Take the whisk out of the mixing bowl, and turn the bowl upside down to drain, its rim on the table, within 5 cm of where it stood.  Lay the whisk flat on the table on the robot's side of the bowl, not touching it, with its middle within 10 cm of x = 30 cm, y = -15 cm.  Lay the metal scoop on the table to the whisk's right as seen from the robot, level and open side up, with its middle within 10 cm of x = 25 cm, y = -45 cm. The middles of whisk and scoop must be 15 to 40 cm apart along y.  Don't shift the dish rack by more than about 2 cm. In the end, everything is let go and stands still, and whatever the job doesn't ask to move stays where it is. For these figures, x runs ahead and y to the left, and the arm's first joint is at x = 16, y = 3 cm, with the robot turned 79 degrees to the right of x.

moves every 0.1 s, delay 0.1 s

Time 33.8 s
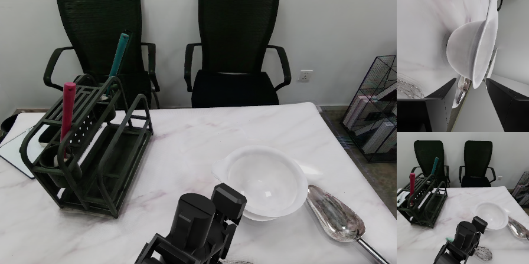C544 R523624309563547562525413542045

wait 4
R503502503501500500495
R507504505501500500495
R508506505
R506506505
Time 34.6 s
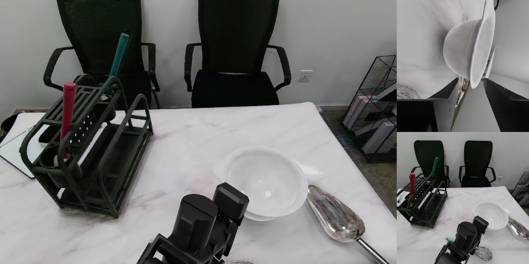C544 R525624310564545562524411540039

R506505504500500499500
R505503503
R504503503
R504501504
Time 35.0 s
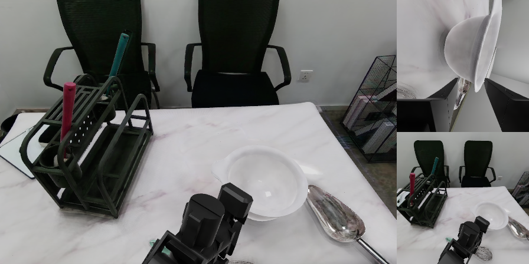C544 R527627312564546562524412541040

R504501504
R504501504501500499500
R504501503
R504501503
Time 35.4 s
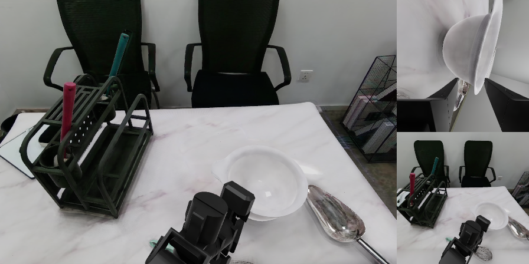C544 R528627314564545562524411540040

R503500502
R502500502500500500494
R503501503500500500494
R504500504
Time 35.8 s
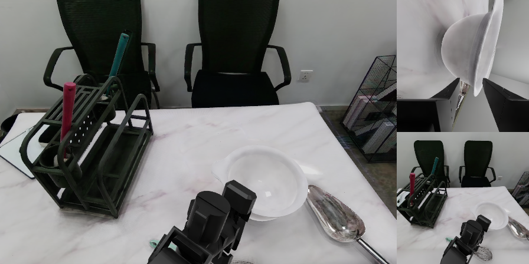C544 R529628314564545562524411540033

R504500503
R503500503
R503500503501500499500
R503500504
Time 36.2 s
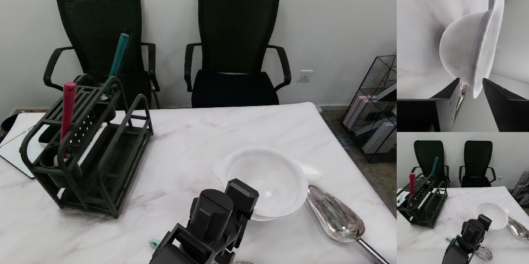C544 R531628316564545562523411540035

R503501502
R501501501500500500465
R501500500500500500465
R500501500500500500481
